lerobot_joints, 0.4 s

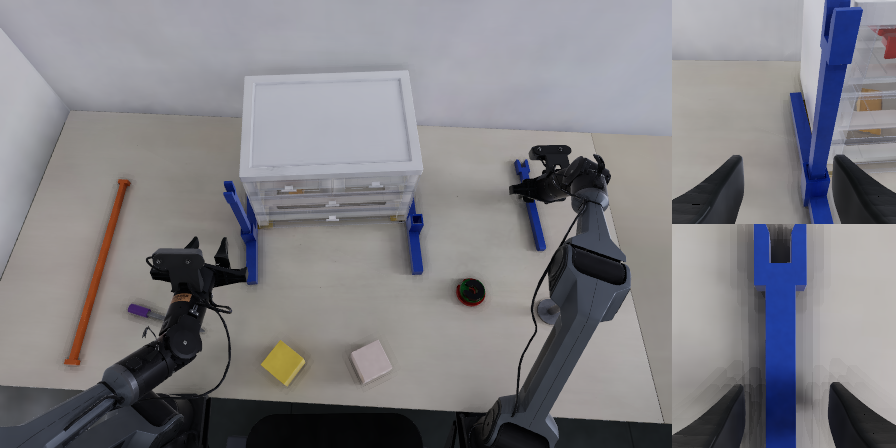R joints -27 141 -113 12 49 -31, 530 -454 22, 34 3 -94, 8 -100 0, 44. L joints -37 64 -15 -66 -35 46, 293 243 192, 92 2 -40, 3 -100 0, 47. Camera 10 -6 937, 41 2 -91, 5 -100 0
{"right_j1.pos": -26.7, "right_j2.pos": 141.5, "right_j3.pos": -113.1, "right_j4.pos": 12.1, "right_j5.pos": 48.8, "right_j6.pos": -30.6, "right_grip.pos": 45, "left_j1.pos": -36.5, "left_j2.pos": 63.8, "left_j3.pos": -15.4, "left_j4.pos": -65.5, "left_j5.pos": -34.8, "left_j6.pos": 46.4, "left_grip.pos": 48}

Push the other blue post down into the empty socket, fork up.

{"right_j1.pos": -26.2, "right_j2.pos": 143.3, "right_j3.pos": -114.1, "right_j4.pos": 12.6, "right_j5.pos": 47.1, "right_j6.pos": -30.7, "right_grip.pos": 0, "left_j1.pos": -36.5, "left_j2.pos": 63.5, "left_j3.pos": -15.5, "left_j4.pos": -65.9, "left_j5.pos": -33.7, "left_j6.pos": 46.8, "left_grip.pos": 49}
